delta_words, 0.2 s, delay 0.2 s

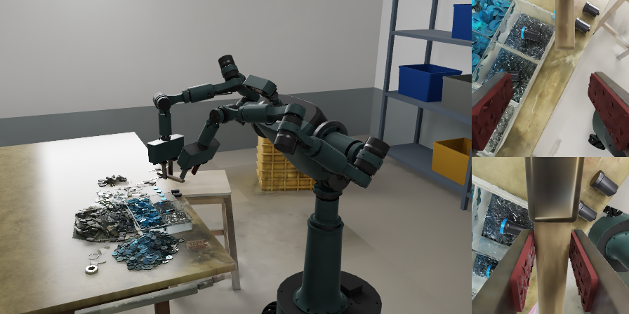R -263 702 1726, 0 100 -1, 64 0 77, 21. L -173 660 1631, -39 86 32, 64 0 77, 50. Base. Camera 817, 0 34 94, 100 0 0

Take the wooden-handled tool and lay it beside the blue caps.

R right 5 near 7 cw 2 close 21 L left 15 up 1 away 23 cw 1 close 2
